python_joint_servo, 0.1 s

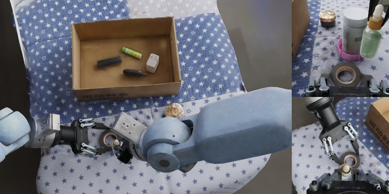R joints 41 61 -92 117 122 -26 36, 399 32 128, 27 32 -91, 77 -64 0, 19. L joints -24 -51 102 -78 -60 -17 36, 441 58 17, -7 -74 -67, -100 9 0, 61. Camera 171 5 1118, 32 -6 -94, -19 -98 0
right.servo_j([0.721, 1.063, -1.609, 2.045, 2.124, -0.454, 0.628])
right.gripper.move(0.019)
left.servo_j([-0.423, -0.888, 1.777, -1.354, -1.039, -0.288, 0.632])
left.gripper.move(0.061)

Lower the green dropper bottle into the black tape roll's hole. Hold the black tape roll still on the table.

right.servo_j([0.693, 1.118, -1.615, 1.890, 2.005, -0.517, 0.457])
right.gripper.move(0.006)
left.gripper.move(0.049)
